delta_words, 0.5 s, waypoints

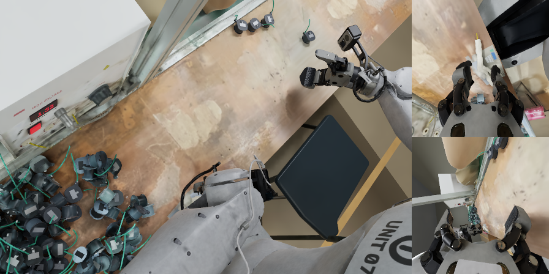R 563 645 368, -88 38 29, 37 93 -7, 120. L 316 715 19, 26 96 5, 21 -1 -98, 40. Camera 764, 39 90 21, 92 -40 0

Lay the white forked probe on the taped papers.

R right 0 tipaway 0 L left 21 up 72 near 2 tipaway 0 open 1
